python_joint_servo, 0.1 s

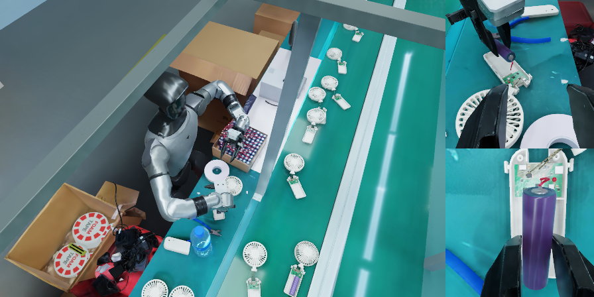R joints -65 -49 72 1 5 14 73, 224 -98 51, -26 16 -95, 81 57 -13, 18. L joints -9 73 -22 -23 -47 0 -55, 179 64 156, -1 -93 -37, -100 1 1, 37. Camera 433 -469 1128, -25 49 -84, 89 45 0
right.servo_j([-1.131, -0.861, 1.261, 0.022, 0.083, 0.242, 1.280])
right.gripper.move(0.018)
left.servo_j([-0.158, 1.280, -0.377, -0.406, -0.821, 0.007, -0.955])
left.gripper.move(0.037)

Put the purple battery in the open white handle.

right.servo_j([-1.142, -0.865, 1.286, 0.048, 0.081, 0.226, 1.269])
right.gripper.move(0.000)
left.gripper.move(0.038)
